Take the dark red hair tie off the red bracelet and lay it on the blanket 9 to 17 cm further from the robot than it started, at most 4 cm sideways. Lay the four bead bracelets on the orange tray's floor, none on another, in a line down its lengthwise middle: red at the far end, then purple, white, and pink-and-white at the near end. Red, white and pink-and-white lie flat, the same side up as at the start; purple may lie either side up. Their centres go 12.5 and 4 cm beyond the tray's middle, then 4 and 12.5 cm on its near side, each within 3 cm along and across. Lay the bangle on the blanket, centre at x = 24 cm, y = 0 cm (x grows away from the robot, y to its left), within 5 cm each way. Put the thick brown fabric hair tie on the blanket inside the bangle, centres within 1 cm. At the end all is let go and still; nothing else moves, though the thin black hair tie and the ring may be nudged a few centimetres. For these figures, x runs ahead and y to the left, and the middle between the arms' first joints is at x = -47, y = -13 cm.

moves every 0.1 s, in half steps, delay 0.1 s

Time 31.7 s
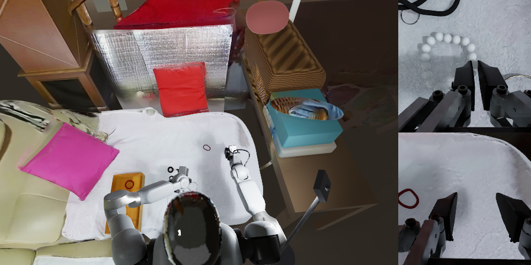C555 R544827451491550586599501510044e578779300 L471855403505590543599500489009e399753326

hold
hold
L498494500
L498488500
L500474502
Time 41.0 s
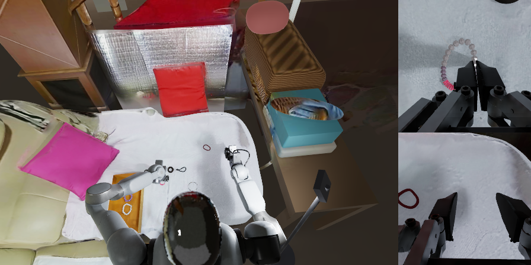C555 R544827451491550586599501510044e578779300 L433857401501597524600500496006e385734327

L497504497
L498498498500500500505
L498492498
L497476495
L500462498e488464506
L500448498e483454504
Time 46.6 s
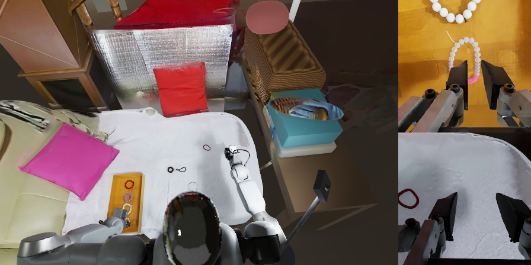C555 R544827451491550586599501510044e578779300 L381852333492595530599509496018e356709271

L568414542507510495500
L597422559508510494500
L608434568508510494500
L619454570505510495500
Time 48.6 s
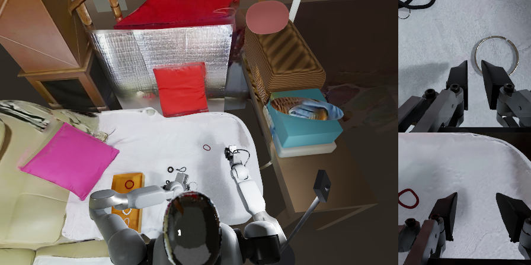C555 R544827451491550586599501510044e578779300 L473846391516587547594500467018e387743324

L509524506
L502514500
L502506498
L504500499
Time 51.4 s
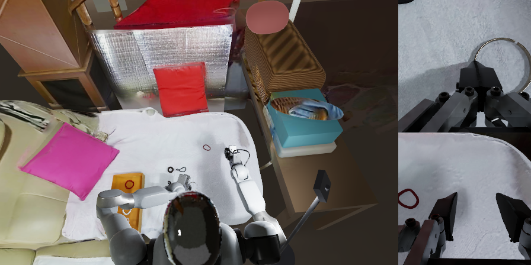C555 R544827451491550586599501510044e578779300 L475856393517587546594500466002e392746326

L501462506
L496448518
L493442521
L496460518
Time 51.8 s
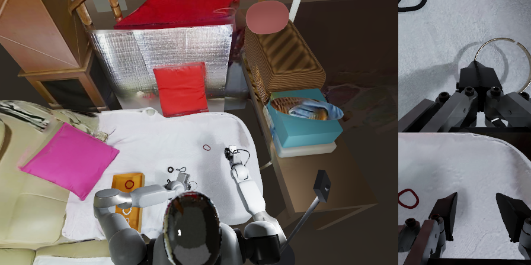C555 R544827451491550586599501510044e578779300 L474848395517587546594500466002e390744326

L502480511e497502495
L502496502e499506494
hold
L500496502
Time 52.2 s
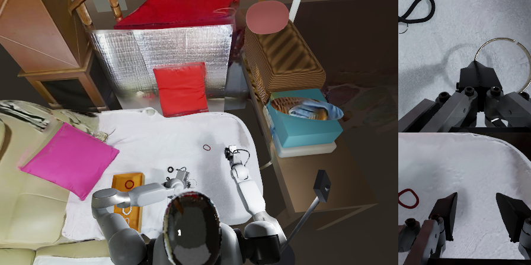C555 R544827451491550586599501510044e578779300 L474846396518587546594499465002e388743325

L500496502
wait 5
L487494520
L475488539
L450488575502500498499
L436492592
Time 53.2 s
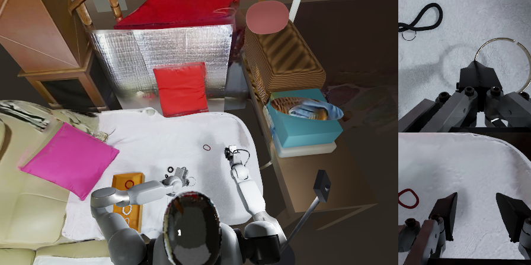C555 R544827451491550586599501510044e578779300 L471844402520586546593498464002e388741326

L418498607
L417500614504498501499
L416506616
L413510613
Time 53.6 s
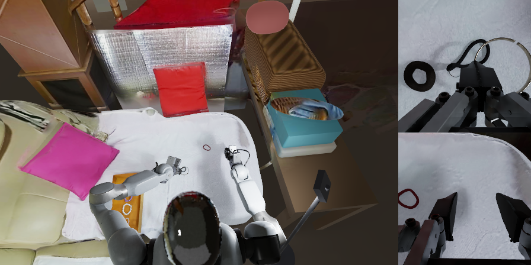C555 R544827451491550586599501510044e578779300 L457844423521586547593498464002e390737330

L416516608502496500499
L417522602
L428526582
L440524566
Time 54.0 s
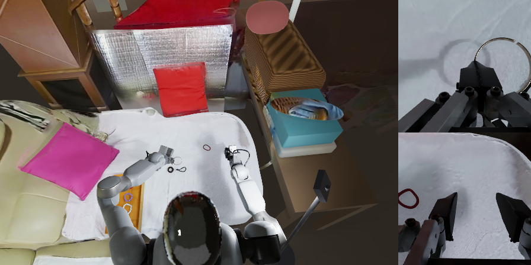C555 R544827451491550586599501510044e578779300 L444848442521585548593497464002e397737336

L457524546502498500499
L468524532
L474526515
L486522509
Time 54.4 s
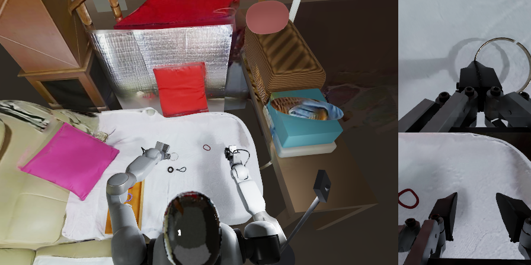C555 R544827451491550586599501510044e578779300 L438851449521585549594497465002e404739340

L491518504
L494518501
L498512498500500500518
L500506498500500500518
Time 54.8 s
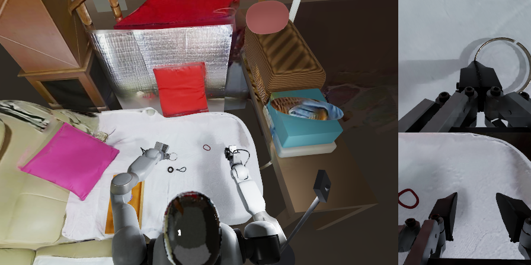C555 R544827451491550586599501510044e578779300 L437854450521585549594497465004e407740341

L500504498500500500515
L500504498
L500504498
L500504498
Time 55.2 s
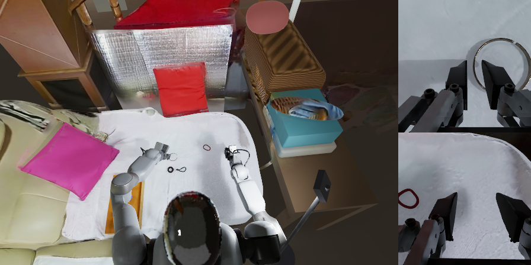C555 R544827451491550586599501510044e578779300 L437854450521585549594497465019e407740341

hold
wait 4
L501486496
L500474492
L504460474500514500540
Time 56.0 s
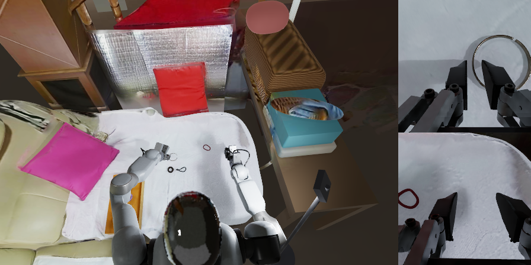C555 R544827451491550586599501510044e578779300 L436853448520585549594498466019e403738339

L509454459500526502540
L511462423500532502531
L518470395498532502512
L522490394498534502500
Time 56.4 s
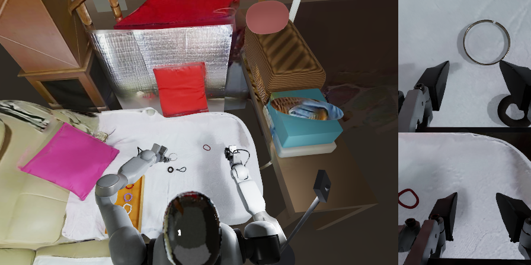C555 R544827451491550586599501510044e578779300 L435846435527586544586500449059e391731335

L528498414498536500500
L522508439498534500500
L509512459499532504500
L506514481500520502500
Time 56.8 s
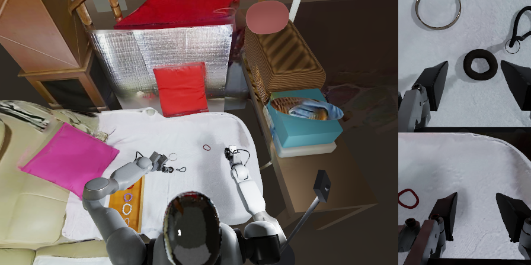C555 R544827451491550586599501510044e578779300 L439848421536587535571500430060e384728330

L503514495500510502500e506512501
L500508502
hold
L502496502
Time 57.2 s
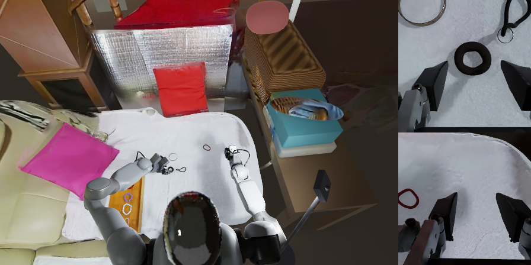C555 R544827451491550586599501510044e578779300 L440850420536587534568500426060e386729331

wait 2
L503510503
L505524505
L507530506
L503526505
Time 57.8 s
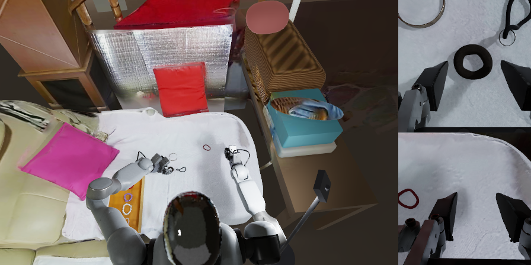C555 R544827451491550586599501510044e578779300 L441853421537587533568500426060e387731332

L499518504
L500514502
L500510502
L502508502
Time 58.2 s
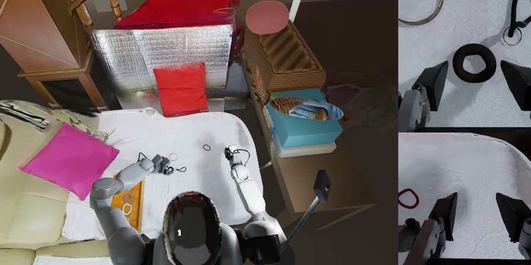C555 R544827451491550586599501510044e578779300 L441856422536587534568500427060e389733332

L500506500500500498477
L500504498500500498477
L498502500500500500483
L498502500500500500494
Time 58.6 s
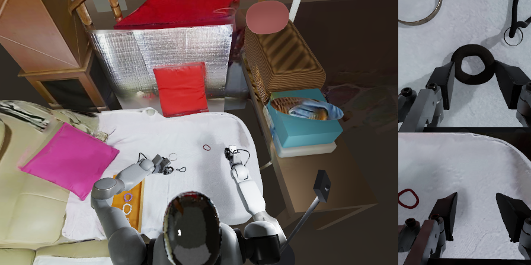C555 R544827451491550586599501510044e578779300 L442856422537587534568500426043e390733333

L498502500500500500494
L500502500500500500494
L500496500500500500504
L500488500
L500474500
L501462506
L505450515
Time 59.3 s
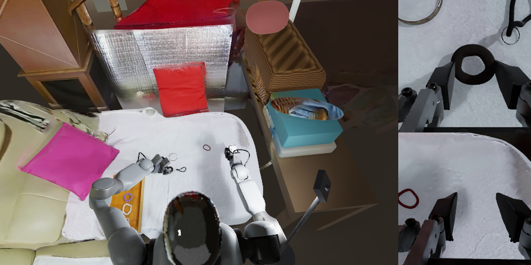C555 R544827451491550586599501510044e578779300 L441853422537587533568500426043e388731332

L508444520
L507462516
L503484507
hold
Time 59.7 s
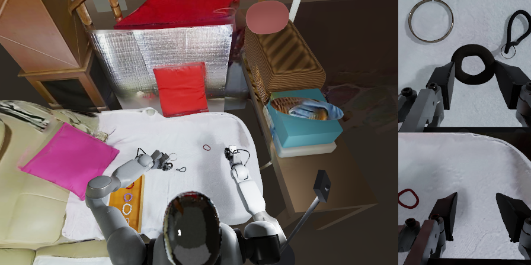C555 R544827451491550586599501510044e578779300 L442846424537586534568500426043e387728332

hold
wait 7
L503490521500486502500
L505482542500472502500
L520484574502468500500
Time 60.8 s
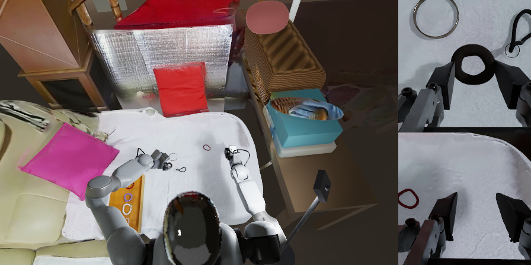C555 R544827451491550586599501510044e578779300 L442844430531587538577500436043e391729335

L521498589500468500500
L510518580500468502500
L495526569499466504500
L491534541499468504500
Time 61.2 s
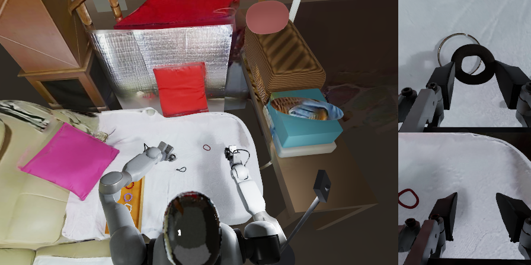C555 R544827451491550586599501510044e578779300 L445846443523588543588501452043e400734340

L494532525500472502500
L495530511500484502500
L497524505
L497516505
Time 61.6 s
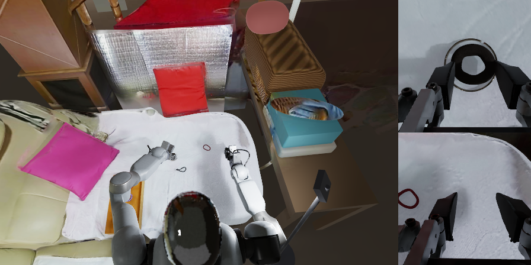C555 R544827451491550586599501510044e578779300 L445851447516588545593502463043e407738341

L495514503
L500508500500500500514e507496506
L500506498500500500510e503492505
L500500502500500500507
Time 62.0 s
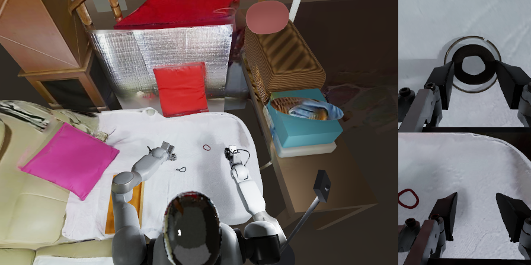C555 R544827451491550586599501510044e578779300 L444853446516588544593501463052e408739342

L501498504
hold
hold
hold
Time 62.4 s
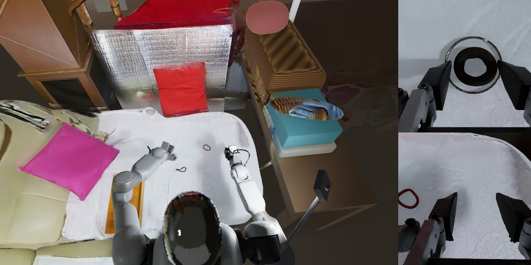C555 R544827451491550586599501510044e578779300 L445853447516588545593501463053e408738342

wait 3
L500488500
L500478498
L499464494502500500526
L503454488500502498526
L507436471500502498519
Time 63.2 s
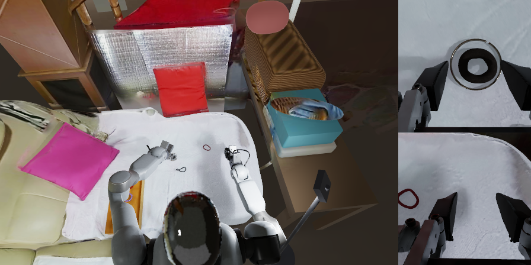C555 R544827451491550586599501510044e578779300 L443847446516588545593502463074e402734341

L505422458500500498505
L510428445e432446474
L517436442e442446476
L512454449
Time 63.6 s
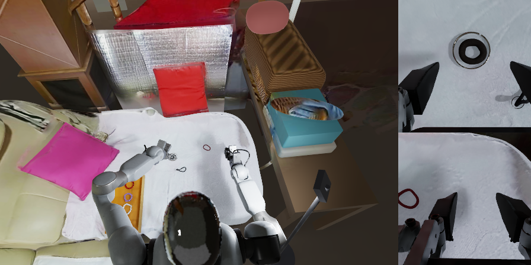C555 R544827451491550586599501510044e578779300 L442833437516588545593502465078e391727336

L508470457
L508488473
L507494489e498486502
L504498499e501488504
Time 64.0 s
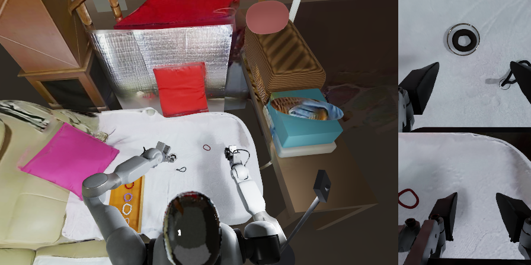C555 R544827451491550586599501510044e578779300 L443829432517588545593501464078e385722333

hold
hold
hold
hold
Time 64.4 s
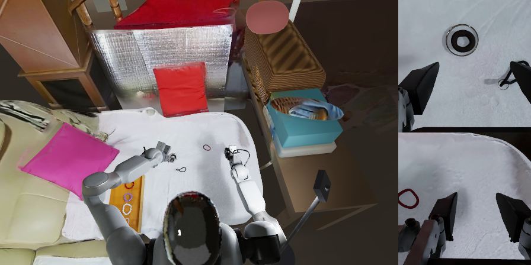C555 R544827451491550586599501510044e578779300 L443829432517588545593501463078e386721334

hold
hold
hold
hold
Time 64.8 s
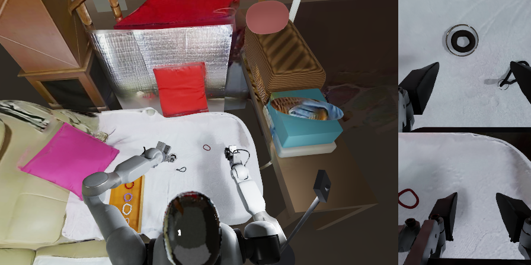C555 R544827451491550586599501510044e578779300 L443829432517588545593501463078e386721334

hold
hold
hold
hold
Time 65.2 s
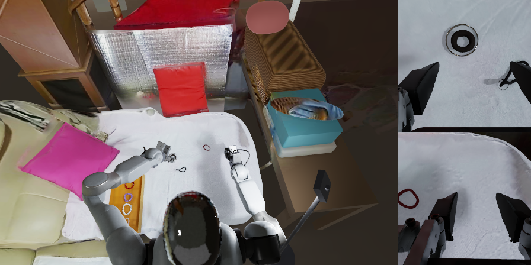C555 R544827451491550586599501510044e578779300 L443829432517588545593501463078e386721334

hold
hold
hold
hold
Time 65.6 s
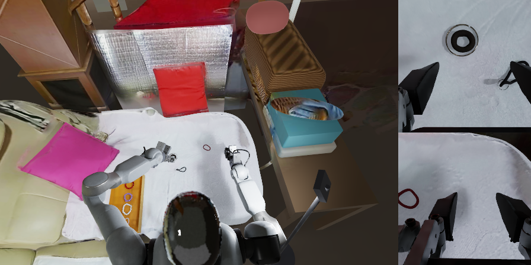C555 R544827451491550586599501510044e578779300 L443829432517588545593501463078e386721334

done
